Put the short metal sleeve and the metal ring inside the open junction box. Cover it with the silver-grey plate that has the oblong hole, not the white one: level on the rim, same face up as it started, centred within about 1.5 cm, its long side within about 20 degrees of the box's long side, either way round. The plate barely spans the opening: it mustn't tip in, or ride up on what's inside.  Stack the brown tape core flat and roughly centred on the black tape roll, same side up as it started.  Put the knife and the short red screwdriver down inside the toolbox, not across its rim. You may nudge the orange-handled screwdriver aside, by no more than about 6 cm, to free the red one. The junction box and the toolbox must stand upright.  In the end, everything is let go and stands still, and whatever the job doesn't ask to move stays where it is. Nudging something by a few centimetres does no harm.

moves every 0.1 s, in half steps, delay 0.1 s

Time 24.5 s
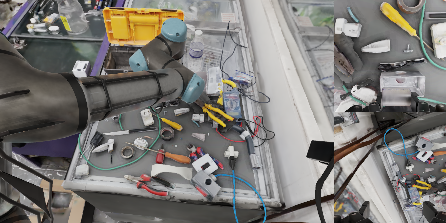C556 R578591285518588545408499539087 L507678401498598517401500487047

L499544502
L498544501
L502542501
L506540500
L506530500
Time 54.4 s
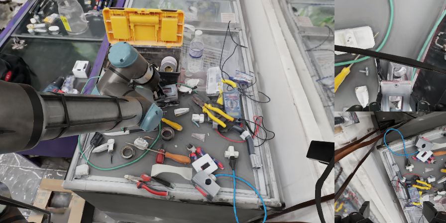C556 R578591285518588545408499539087 L501676393537588530479476595046

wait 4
L500506508
L501514516
L502522527
L501526531
L503530530
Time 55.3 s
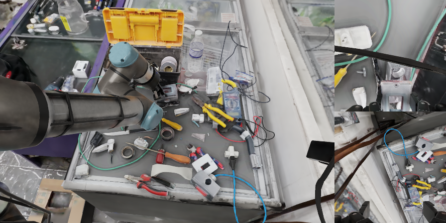C556 R578591285518588545408499539087 L501678396537588530479476595046

L502532527
L502532522
L501530516
L501530510
L500522506
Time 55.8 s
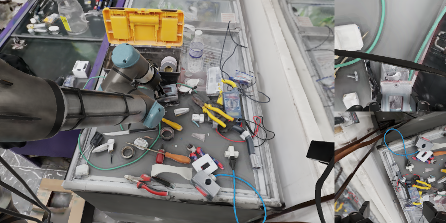C556 R578591285518588545408499539087 L501683399537588530479476595046

L501516504
L501508502
L501504502500500500514
L500502500500500500510
L500500500500500500510
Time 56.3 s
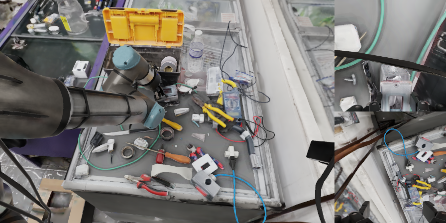C556 R578591285518588545408499539087 L501684400537588530479476595046

L500500500500500500510
L500500500500500500507
hold
hold
hold
